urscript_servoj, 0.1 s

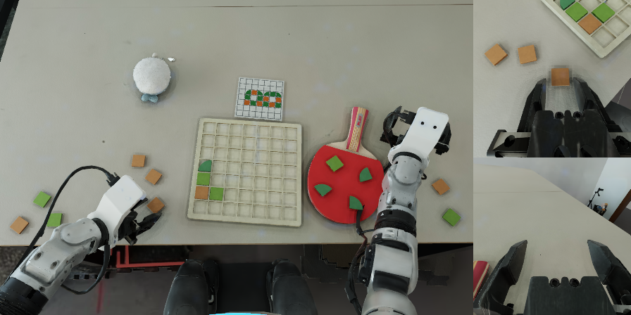R joints -38 -26 -18 60 7 -8 -7, 420 -381 56, 85 -50 -17, -48 -87 14, 84. L joints -4 74 -25 -16 -51 25 -21, 255 169 12, 49 -51 -71, -70 -71 2, 39. Camera 89 3 678, 38 -1 -93, -2 -100 0
servoj([-0.6592, -0.4492, -0.3153, 1.0470, 0.1234, -0.1445, -0.1162]) # right
rq_move(0) # right
servoj([-0.0781, 1.2830, -0.4335, -0.2818, -0.8926, 0.4433, -0.3621]) # left
rq_move(137) # left

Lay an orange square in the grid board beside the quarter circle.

servoj([-0.0871, 1.2673, -0.4523, -0.2665, -0.8674, 0.4361, -0.3654]) # left
rq_move(147) # left
